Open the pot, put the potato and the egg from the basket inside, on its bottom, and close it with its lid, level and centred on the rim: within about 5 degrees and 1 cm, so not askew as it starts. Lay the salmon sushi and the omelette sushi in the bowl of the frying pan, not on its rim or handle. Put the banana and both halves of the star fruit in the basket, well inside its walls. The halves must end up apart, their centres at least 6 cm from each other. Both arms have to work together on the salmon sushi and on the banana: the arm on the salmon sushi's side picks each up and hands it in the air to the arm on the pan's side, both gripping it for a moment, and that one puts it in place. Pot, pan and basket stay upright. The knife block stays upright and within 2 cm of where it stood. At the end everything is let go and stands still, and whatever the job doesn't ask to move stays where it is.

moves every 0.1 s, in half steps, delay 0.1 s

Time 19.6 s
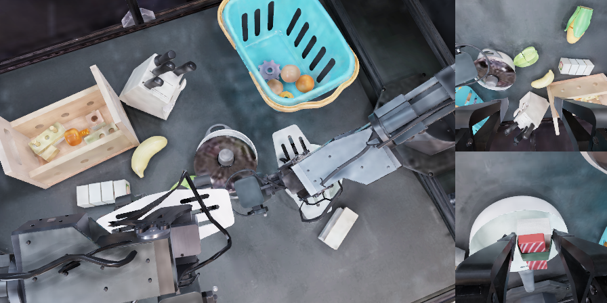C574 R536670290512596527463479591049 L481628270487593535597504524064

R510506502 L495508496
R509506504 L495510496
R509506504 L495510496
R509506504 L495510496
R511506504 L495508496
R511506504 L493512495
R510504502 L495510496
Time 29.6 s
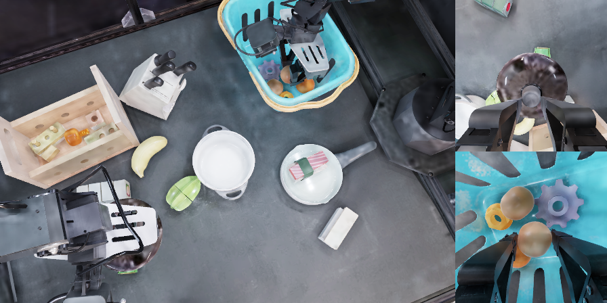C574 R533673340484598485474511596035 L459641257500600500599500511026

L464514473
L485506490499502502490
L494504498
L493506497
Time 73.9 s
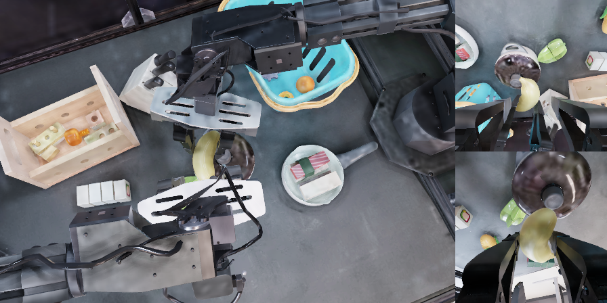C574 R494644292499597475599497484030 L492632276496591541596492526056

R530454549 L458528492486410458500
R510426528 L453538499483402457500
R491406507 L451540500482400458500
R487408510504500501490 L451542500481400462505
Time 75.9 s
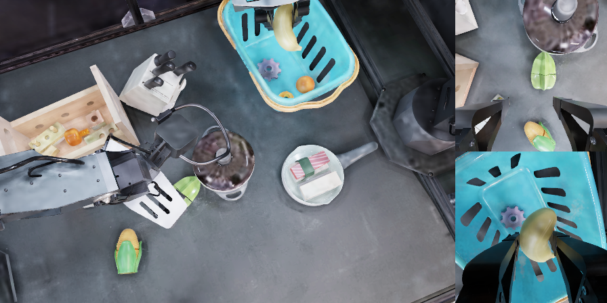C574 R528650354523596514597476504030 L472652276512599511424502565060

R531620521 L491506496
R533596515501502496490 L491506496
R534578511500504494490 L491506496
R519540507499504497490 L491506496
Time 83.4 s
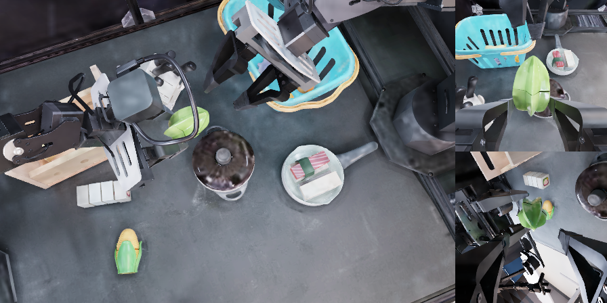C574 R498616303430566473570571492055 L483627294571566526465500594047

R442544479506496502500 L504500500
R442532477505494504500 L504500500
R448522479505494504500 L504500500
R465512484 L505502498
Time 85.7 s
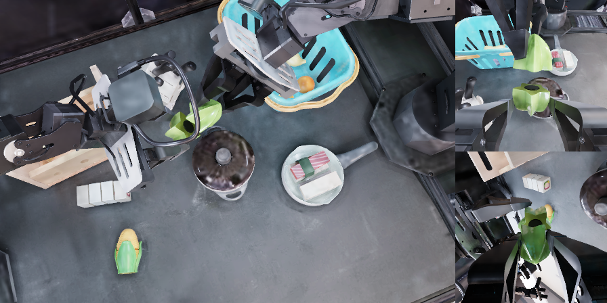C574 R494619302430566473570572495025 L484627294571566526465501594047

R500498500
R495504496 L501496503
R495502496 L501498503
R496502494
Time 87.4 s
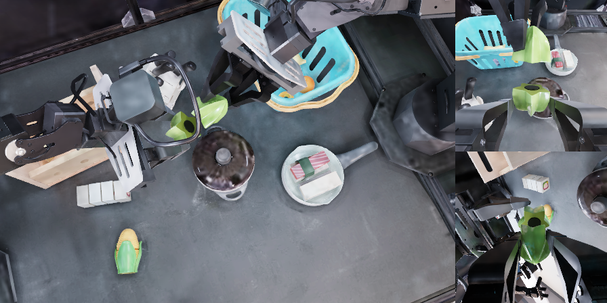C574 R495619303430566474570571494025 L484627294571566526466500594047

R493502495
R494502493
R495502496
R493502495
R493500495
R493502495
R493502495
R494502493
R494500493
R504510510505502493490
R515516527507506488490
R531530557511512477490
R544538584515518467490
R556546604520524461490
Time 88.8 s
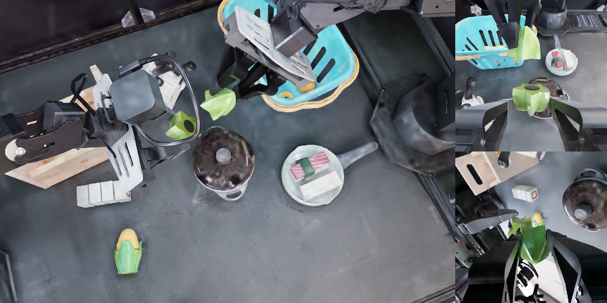C574 R499623309437575480577563492025 L484627294571566526466500594047

R563548613524526460490
R562548615526526461490
R565548618528528462490
R564552616528530462490
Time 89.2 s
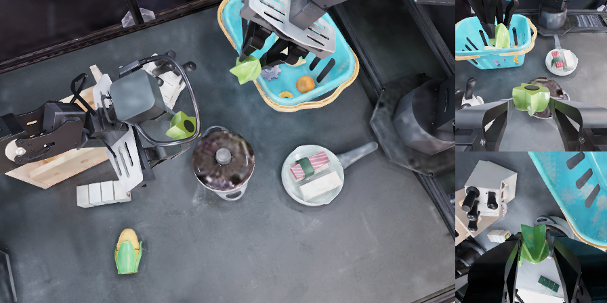C574 R512632329455590501588544484025 L484627294571566526465500594047

R566556616531530461490
R552574602527524465490
R537588590522518472490
R510612566511508483490
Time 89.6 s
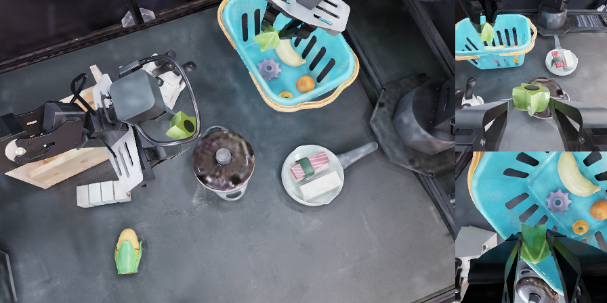C574 R522641348476594523592529473025 L484627294571566526465500594047

R489628554506502491490
R480626539
R479616531
R492596520498498495490
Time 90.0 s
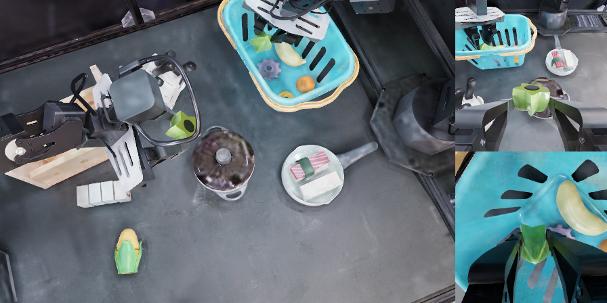C574 R520662358481594527592527471024 L484627294571566526465500594047

R504580512498498493490
R502544507
R494516500501498498490
R494506498500498500514
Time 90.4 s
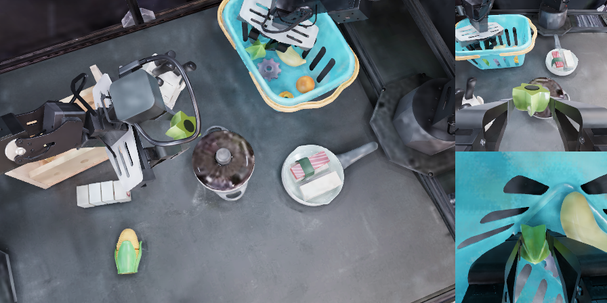C574 R520670360483595527592525471024 L484627294571566526465500594047

R493504497500496500510
R493504497500496500507
R494504498
R494502500
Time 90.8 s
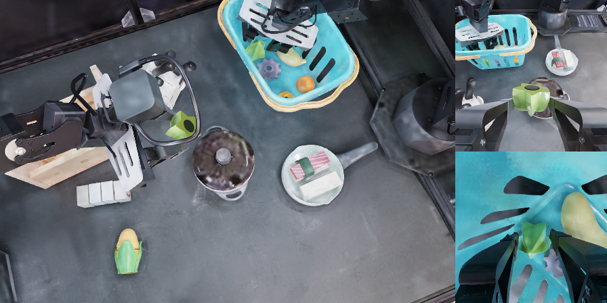C574 R520670360483595527592525470034 L484627294571566526465500594047

R494504498
R499482491
R503462486
R507418471
R508388458499494504500
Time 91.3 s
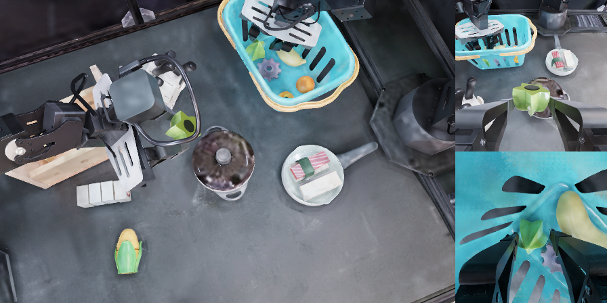C574 R521667359484595527592524470034 L484627294571566526465500594047

R494374433494482510500
R484374416490474515500
R458392393485462522510
R442408380482454529510
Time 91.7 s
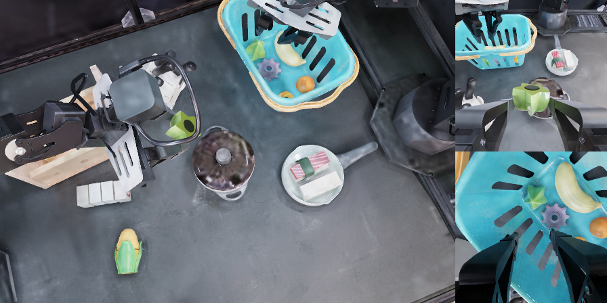C574 R520644346473595519594530481038 L484627294571566526465500594047

R431422371482450536512
R424424371482450540507
R422426370485450544510
R421424368488450547508
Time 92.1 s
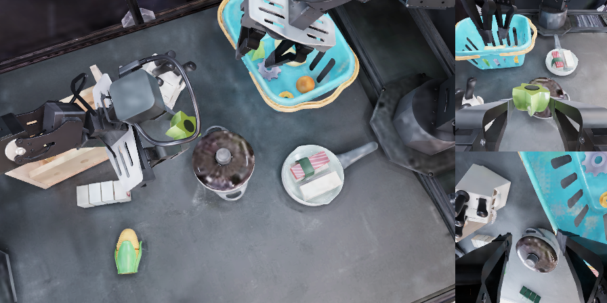C574 R508632324451587497587549506052 L484627294571566526465500594047

R425428374490454548510
R429430381492460546506
R444444409493470538505
R455458428495478528500
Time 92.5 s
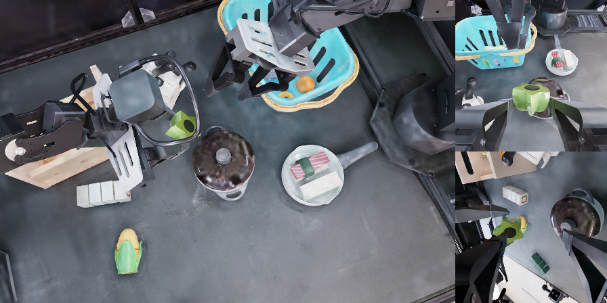C574 R497621304433571478567570523062 L484627294571566526465500594047

R474478462499490514500
R485488483499496508500
R490494492
R494496493
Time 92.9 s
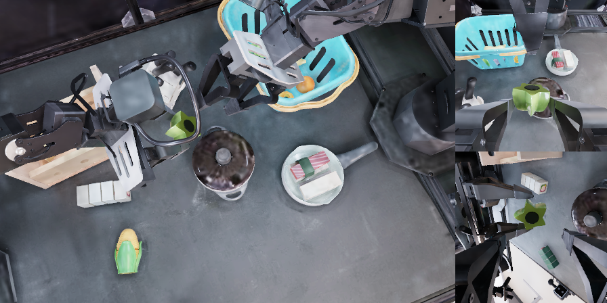C574 R495619300430566475562575524063 L484627294571566526465500594047

R494498493
R495498496
R495498496
R493498495
R495498496
R495498496
R493498495
R496498494
R495498496
R495498496
R496500494
R493500495
R495498496
R495500496
R495498496
R493500495
R493498495
R495498496
R495498496
R495498496
R495500496
R495498496
R495498496
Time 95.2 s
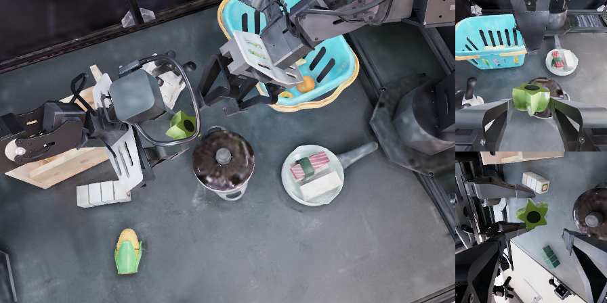C574 R495618300429566475562575524063 L484627294571566526465500594047

R480512490
R465524484498500499500
R451536478496498499500
R444540473494498500500
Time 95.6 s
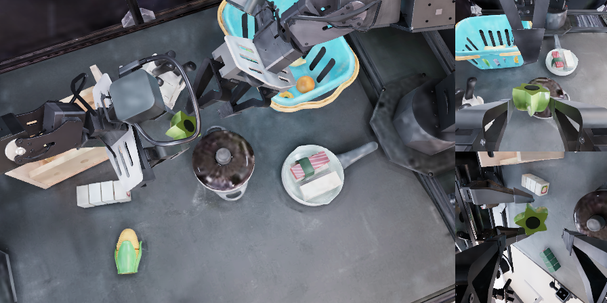C574 R491622299430567474563574523063 L484627294571566526465500594047

R444532473
R450522474495498502500
R469512481
R488510493500500500500
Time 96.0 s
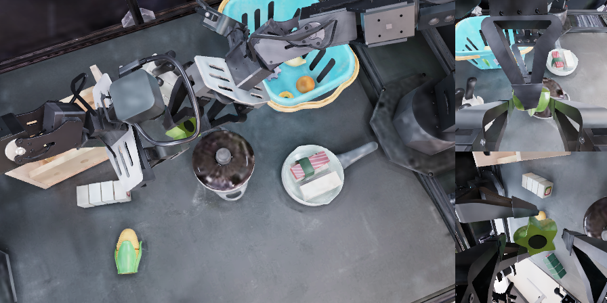C574 R483628296431566472563575521063 L484627294571566526465500594047

R494502498500500500460
R495500496500500500460
R496500494500500500460
R498502495500498500460
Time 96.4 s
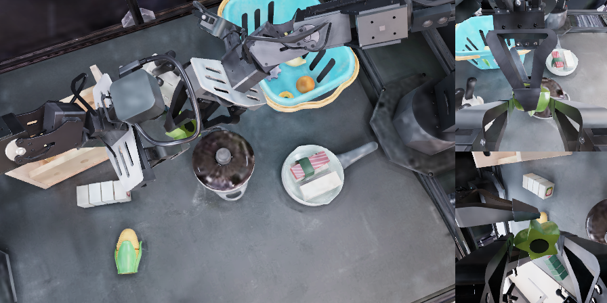C574 R483628296430566473563575521045 L484627294571566526465500594047

R498502495500498500460
R498502495500498500460
R498502495
R498502495
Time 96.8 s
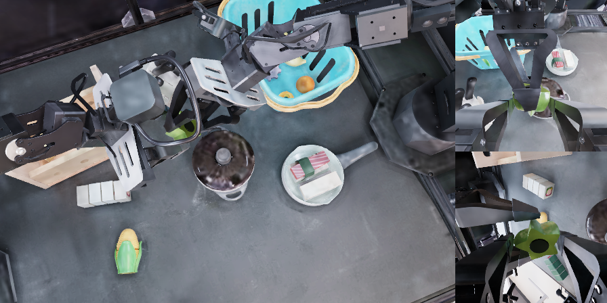C574 R483628296430566472563575520045 L484627294570566526466500594047

R498502493
R498502495
R498502495
R497500497
R497502497
R500502496
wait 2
R500502496
R498500495
R500500496 L503500499500500500518
R500502496 L503498499500502500518
R500500496 L499500502500500500516
R499496497
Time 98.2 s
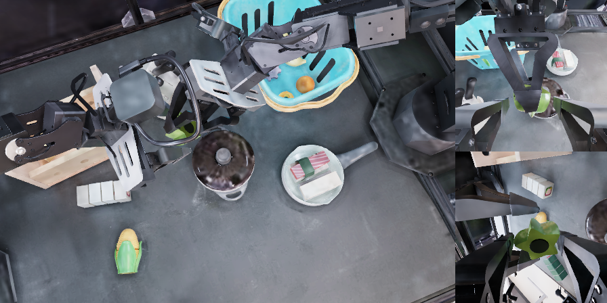C574 R483629296431567472563575521045 L484627294571566526466500594063

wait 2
R498496499
R513482505
R530468510
R546456518502500501490
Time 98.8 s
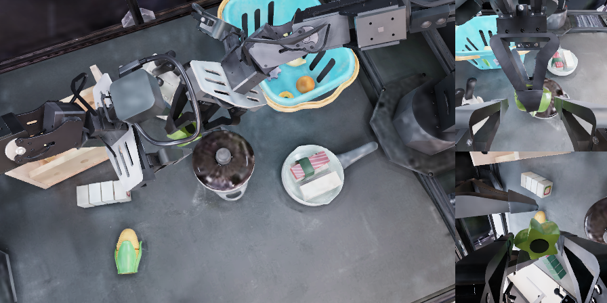C574 R484628295431567472563574522045 L484627294571566526466500594064

R557458531504500500490
R569486553520484493490 L487488495
R579510572535470488490 L472474489
R591538592548454482490 L457462483499500502500
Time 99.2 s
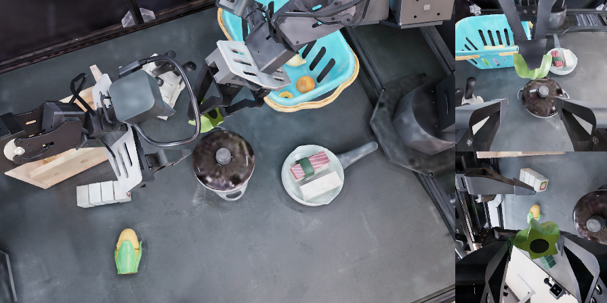C574 R495622302435571472561570538045 L483625293571566525466500594064

R600550600555442476490 L449464478497498507500
R607560605553434474490 L442486468489498528500
R608558603550430472490 L439504459482500545500
R605554604543426472490 L436514449478502562500
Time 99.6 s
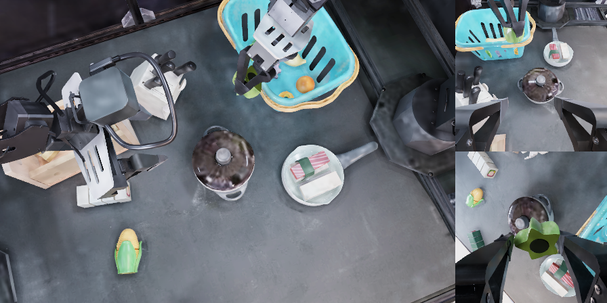C574 R512631319457587478541541581045 L473622289560577521465502594064

R605556604538424470490 L436518438476502572500
R597566597531428471490 L440526435474504576500
R590576587524430473490 L442526440474504576500
R561596552513452479490 L458522455478502560500
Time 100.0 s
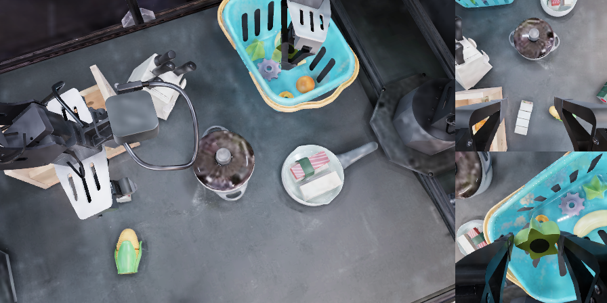C574 R528642336481597484498516599045 L463626278521598506465502594064

R541614523505474483490 L473516466483502547500
R517620496502490490490 L482508480492500525500
R504616484 L489502489498500510500
R506600474496500494490 L494498498
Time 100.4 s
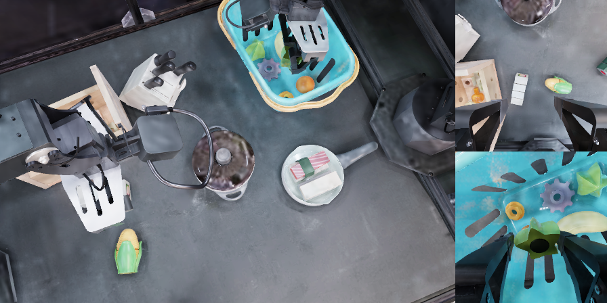C574 R531661339489598486487513598045 L460629274502600499465502594064

R512584470494500493490 L497498497
R509544482495502496490 L497498497
R502512494498504499490 L499496497
R505502498498504499514 L499496497
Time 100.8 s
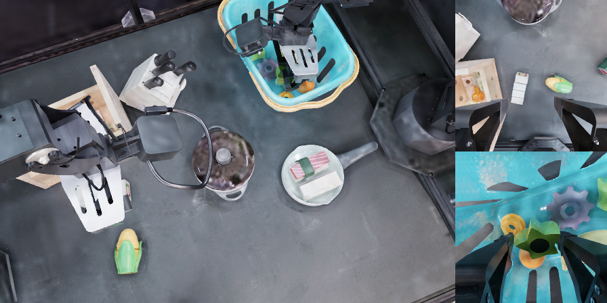C574 R531670337490598485487514598045 L460629274502600499465502594064

R506502496498504499510 L500496496
R506502496498504499508 L497498497
R506502496
R506502496 L500498496
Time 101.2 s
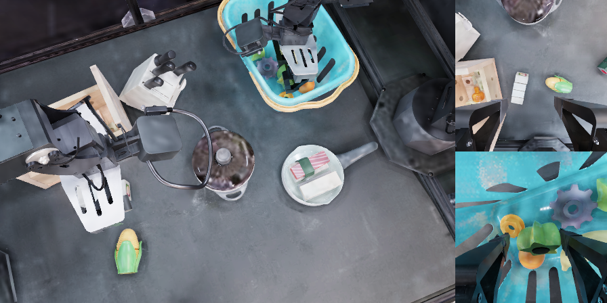C574 R530670337490598485487514598054 L460629274502600499465502594064

R506502496 L500496496
R510484497 L500498496
R511466500 L500496496
R507430509501504498500 L500498496
R503406519
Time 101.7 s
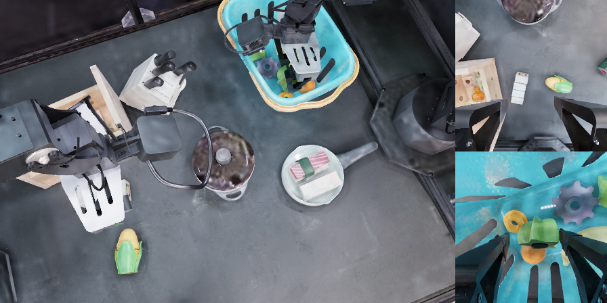C574 R531666336491598484486514598054 L460629274502600499465502594064

R489386523510504496500 L499498497
R476376523516504491500 L500498496
R467382517519504490500 L499498497
R465392512522502489500 L499496497
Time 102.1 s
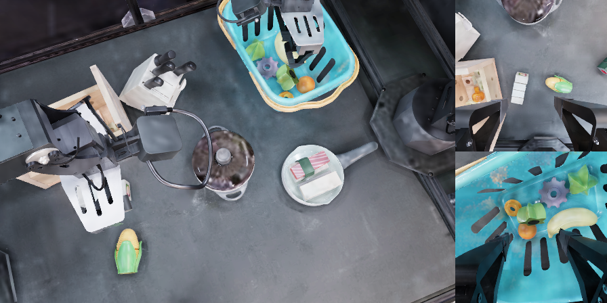C574 R528648341494599491488508599054 L460629274502600499465502594064

R468416509517500494500
R474440507513500494500
R488472504506502496500 L500498496
R501492503
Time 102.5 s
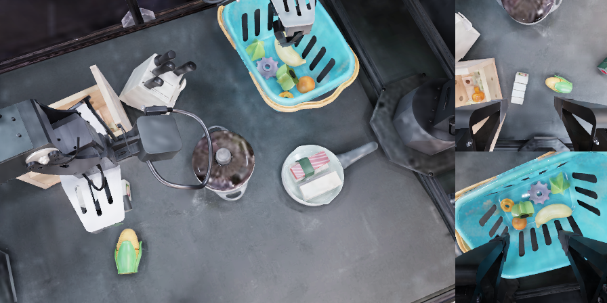C574 R523633342499600502487498599054 L460629274502600499465502594064

R506500502 L500498496
hold
L500498496
R503502499
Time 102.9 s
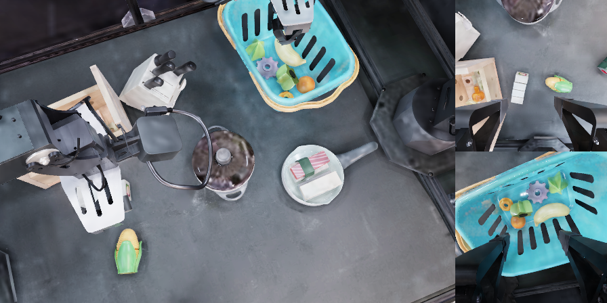C574 R523633343499600502487498599054 L460629274502600499465502594064

hold
hold
R503502499
hold
hold
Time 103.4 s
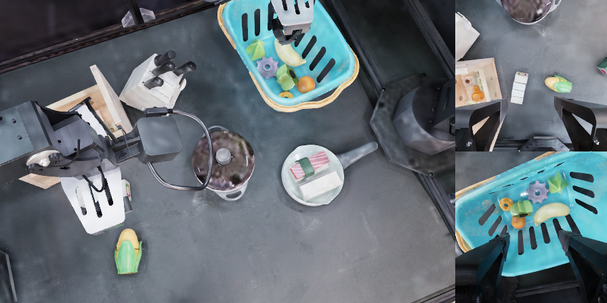C574 R523633343499600502488498599054 L460629274502600499465502594064

R503502499
hold
hold
hold
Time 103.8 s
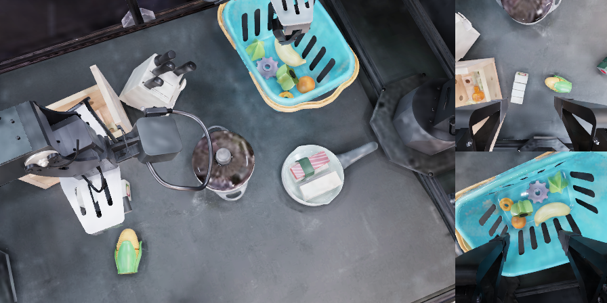C574 R523633342499600502488498599054 L460628274502600499465502594064

hold
hold
hold
hold
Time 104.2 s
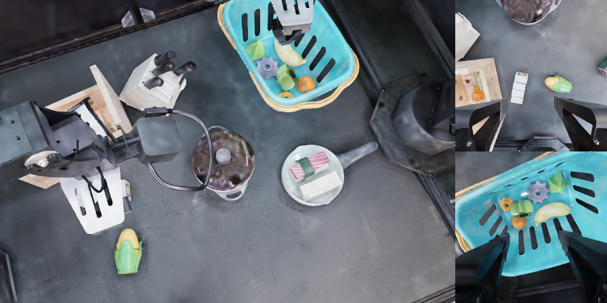C574 R523633342499600502488498599054 L460628274502600499465502594064

done
